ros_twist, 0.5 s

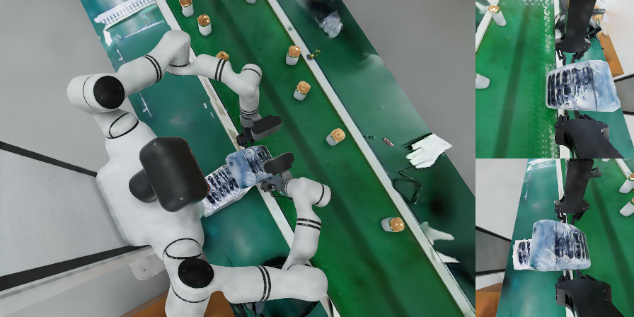R 300 -93 150, -13 30 -95, 99 -1 -14, 22. L 305 62 147, -13 -30 -94, -99 1 14, 22. Camera 141 -155 1223, 9 17 -98, 88 -47 0

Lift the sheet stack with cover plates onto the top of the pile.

right_twist: {linear: {x: -0.100, y: 0.000, z: -0.008}, angular: {x: 0.00, y: 0.00, z: 0.03}}
right_gripper: {position: 0.022}
left_twist: {linear: {x: -0.105, y: 0.001, z: -0.008}, angular: {x: 0.01, y: 0.00, z: 0.04}}
left_gripper: {position: 0.022}
